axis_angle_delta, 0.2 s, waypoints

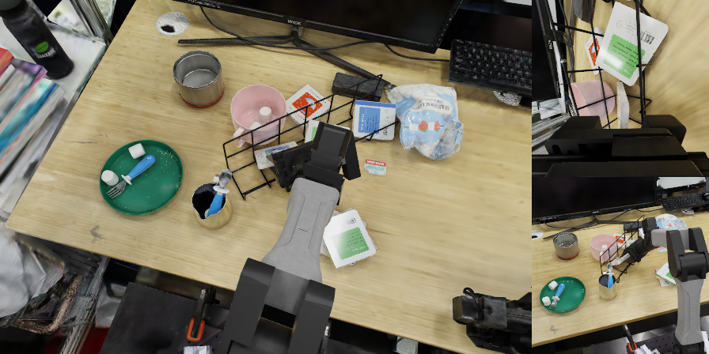R 488 70 68, 56 38 -74, -60 -42 -68, 21. Camera 151 -7 753, 40 11 -91, 26 -97 0

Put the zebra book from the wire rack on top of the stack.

position: 0.0 0.0 -0.6; rotation: 0.29 0.95 0.13 0.8; gripper: 2.1
